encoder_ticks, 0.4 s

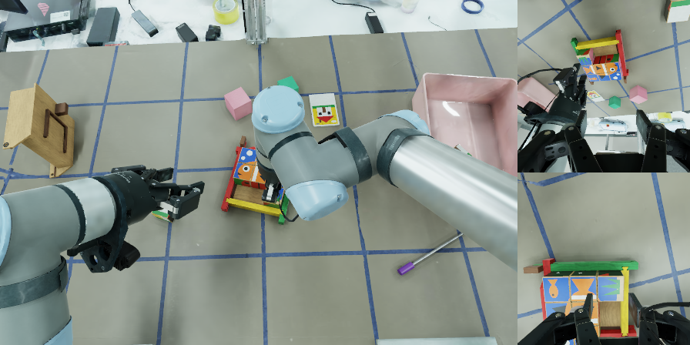R joints 113 -74 108 -125 -90 -232, 452 -37 109, 1 0 -100, -96 27 0, 50. L joints -91 -63 -136 -37 66 198, 394 125 293, 50 -42 -76, 49 86 -15, 65. Camera 177 -20 801, 41 3 -91, -2 -100 -4
3332,1203,3273,627,1020,-586,50,1014,1329,505,1628,2798,4305,65

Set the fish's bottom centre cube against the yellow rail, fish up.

3275,1105,3212,786,1022,-643,52,1014,1329,505,1628,2798,4305,65
